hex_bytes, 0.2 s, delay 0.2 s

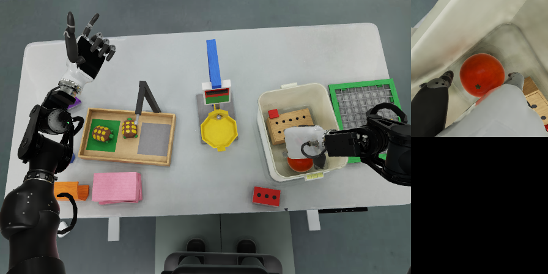R 228 874 215, 21 98 1, -86 18 48, 77, tips 50 75 228, 59 173 219, 11 109 168, -6 123 161, -22 138 155. L -290 634 482, 52 -60 61, 15 77 63, 94, tips -70 60 227, -75 178 213, -16 105 170, 1 120 164, 17 134 159. Camera 869, -5 96 29, 100 5 0

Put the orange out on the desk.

7FE80882B80080080029B800800800800800800800800800800800800800800800800800800800800800000800800800800800800800800800800800800800800800
